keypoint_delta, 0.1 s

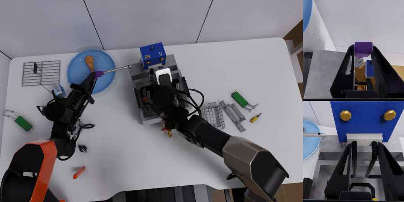R 17 643 278, -24 33 91, 97 0 25, 33. L -198 687 280, 41 9 91, -3 -99 11, 21. Camera 837, 0 96 27, 100 0 0

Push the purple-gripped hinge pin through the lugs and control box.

R500503501532499508468500491 L500500500502521498500479503
